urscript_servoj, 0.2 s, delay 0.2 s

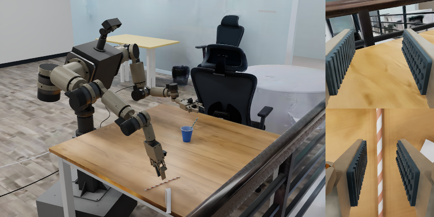R joints 11 68 106 12 4 64 -82, 592 -462 52, 16 21 -96, 81 -58 1, 24. L joints -122 -91 105 -87 -88 28 93, 603 192 141, 73 -68 7, -67 -73 -16, 40. Camera 1062 -1740 869, -32 88 -34, 94 34 0
servoj([0.1958, 1.1783, 1.8464, 0.2174, 0.0743, 1.1092, -1.4287]) # right
rq_move(173) # right
servoj([-2.1363, -1.5871, 1.8364, -1.5259, -1.5362, 0.4857, 1.6183]) # left
rq_move(121) # left

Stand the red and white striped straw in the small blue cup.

servoj([-0.0435, 1.2715, 1.9736, -0.1856, 0.0040, 1.2784, -1.4166]) # right
rq_move(174) # right
rq_move(120) # left
